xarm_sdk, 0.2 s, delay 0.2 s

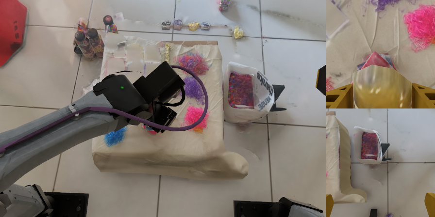R 278 -359 292, 45 -1 -89, -2 -100 0, 93. L 259 17 105, 25 -19 -95, -59 -80 1, 52. Camera 70 -11 716, 31 2 -95, 4 -100 -1
right.set_servo_cartesian([278.5, -359.4, 292.3, 179.9, -27.1, -1.1])
right.set_gripper_position(850)
left.set_servo_cartesian([259.4, 16.9, 104.8, 179.7, -18.0, -36.3])
left.set_gripper_position(474)

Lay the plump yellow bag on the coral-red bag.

right.set_servo_cartesian([278.4, -359.2, 292.5, 179.9, -27.1, -1.1])
left.set_servo_cartesian([262.0, 17.5, 91.4, 180.0, -16.1, -36.4])
left.set_gripper_position(443)
